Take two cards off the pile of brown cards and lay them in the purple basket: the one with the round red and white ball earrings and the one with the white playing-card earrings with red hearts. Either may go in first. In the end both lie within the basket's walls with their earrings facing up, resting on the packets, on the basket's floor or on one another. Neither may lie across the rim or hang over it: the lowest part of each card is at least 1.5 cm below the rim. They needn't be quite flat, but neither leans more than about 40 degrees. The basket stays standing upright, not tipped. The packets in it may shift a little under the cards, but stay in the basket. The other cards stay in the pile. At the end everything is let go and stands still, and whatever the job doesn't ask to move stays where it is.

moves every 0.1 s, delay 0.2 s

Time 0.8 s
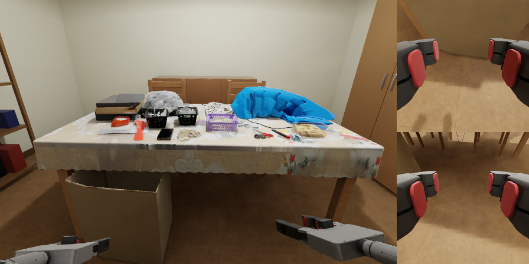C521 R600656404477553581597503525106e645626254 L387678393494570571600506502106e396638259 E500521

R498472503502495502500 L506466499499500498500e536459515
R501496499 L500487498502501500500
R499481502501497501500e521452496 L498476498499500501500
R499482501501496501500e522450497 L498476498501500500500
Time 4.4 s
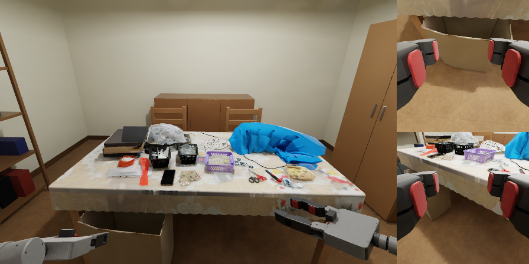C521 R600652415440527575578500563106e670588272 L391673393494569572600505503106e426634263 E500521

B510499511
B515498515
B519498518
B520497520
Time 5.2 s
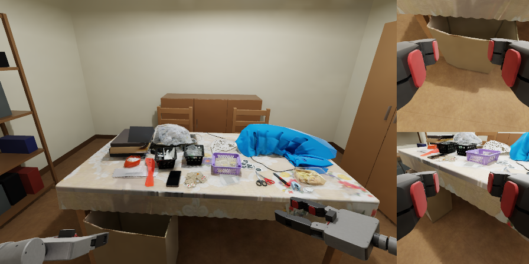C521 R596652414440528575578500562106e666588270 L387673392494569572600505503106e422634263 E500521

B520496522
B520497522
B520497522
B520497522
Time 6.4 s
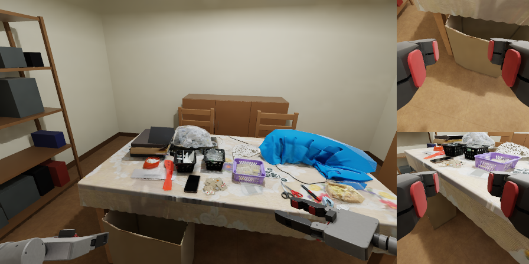C521 R595654411440528575578500562106e664590267 L386675390495569572600505503106e420636260 E500521

B520497521
B520497522
B520497522
B521498522
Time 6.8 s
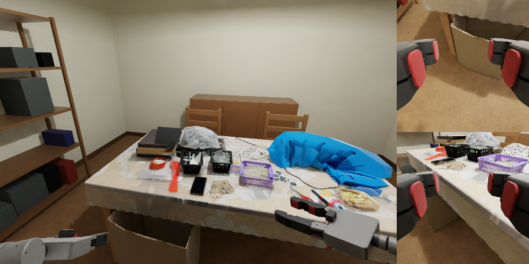C521 R596652416440528575578500563106e667588272 L387673393494569572600505503106e423634263 E500521

B521498522
B521498521
B521499521
B521499521
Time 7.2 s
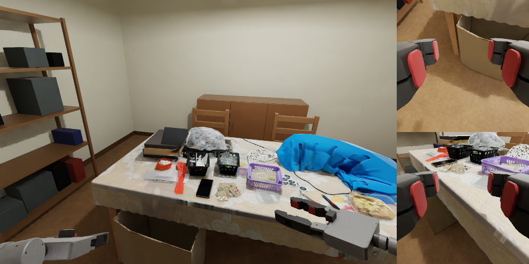C521 R596653416440528575578500563106e667589273 L387674393494569572600505503106e423635263 E500521

B521499522
B521499522
B521499522
B521499522
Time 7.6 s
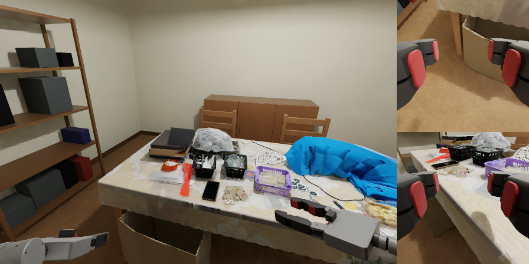C521 R595650415440528575578500562106e665586272 L386671393494569572600505503106e421632263 E500521

B521499522
B521499521
B521499521
B521499522
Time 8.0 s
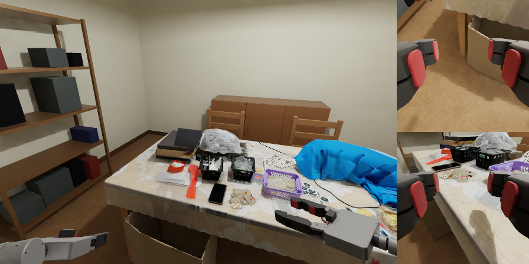C521 R594652414440528575578500562106e664588271 L385673392494569572600505503106e420634263 E500521

B521499522
B520499522
B520499522
B520499522
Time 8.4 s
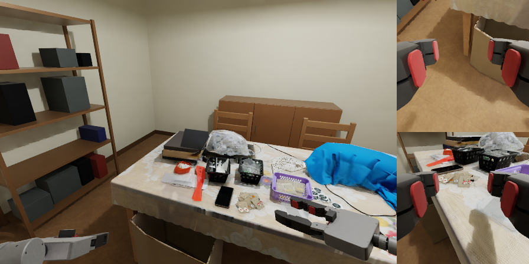C520 R597650416440528575578500562106e667585272 L388670395495569572600505503106e423631265 E500521

B521499522
B521499521
B516500516
B511500511
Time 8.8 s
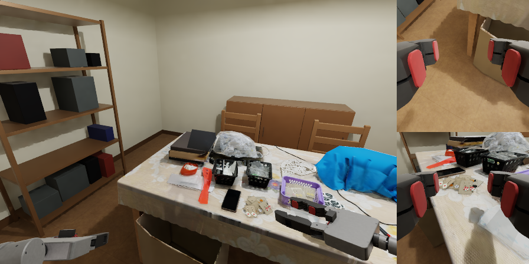C521 R594651416440528575578500563106e665587272 L385672393494569572600505503106e421633264 E500521

B507500507
hold
hold
hold
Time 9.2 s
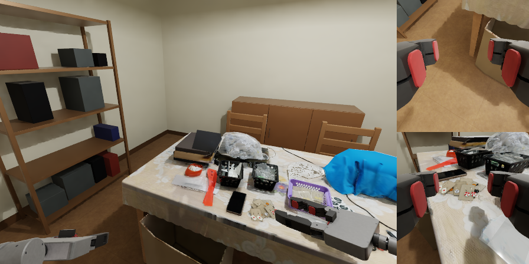C521 R599651413441528576579500561106e667587269 L389672393495569572600505502106e423633263 E500521

hold
hold
E340575
E340575
E383531
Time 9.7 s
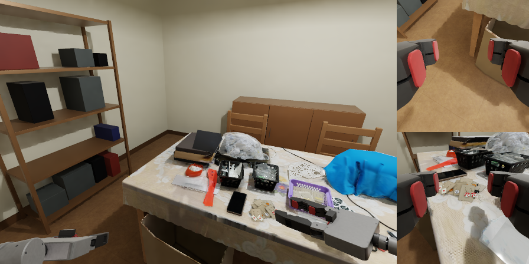C521 R599651413441528576579500561106e667587268 L389672393495569572600505502106e423633263 E492525

E454503
E492500
hold
hold
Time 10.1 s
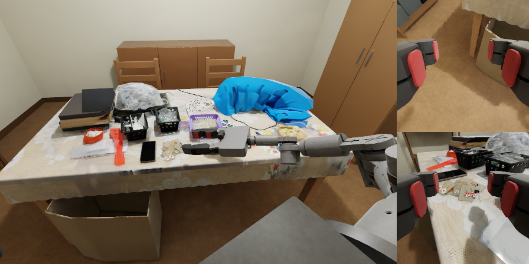C536 R491650435410528533534500594106e624586349 L323670308458569558584505554106e421631215 E468536

R497503504501501501500
R494506507
R493506507500501501500
R493506506500501502500
R494506505
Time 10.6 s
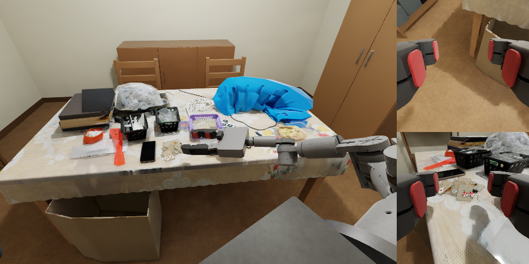C536 R489652438410527535536500593106e622588350 L323670308458569558584505554106e421631215 E468536

R495505504
R497503503500501501500
R497503503
R496504504
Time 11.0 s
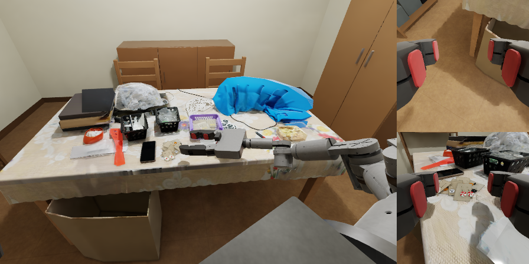C536 R487654440410525535537500593106e618591351 L323670308458569558584505554106e421631215 E468536

R496504504501501501500
R496503503
R497502503
R498502502
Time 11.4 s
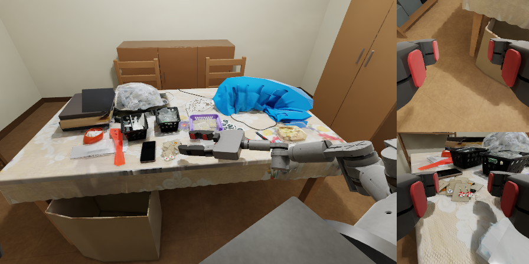C536 R486656441410524537538500593106e616593351 L323670308458569558584505554106e421631215 E468536

R498502502
R498502502
R498502502500501501500
R498501502
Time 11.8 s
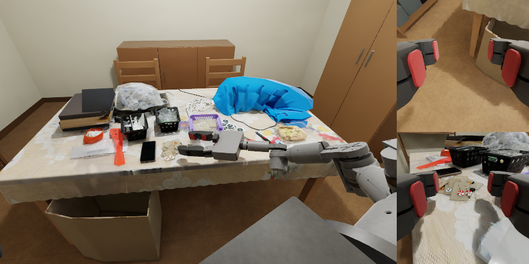C536 R485658442410524537538500593106e614595351 L323670308458569558584505554106e421631215 E468536

R498501501
R498502502
R498502502
R498501501
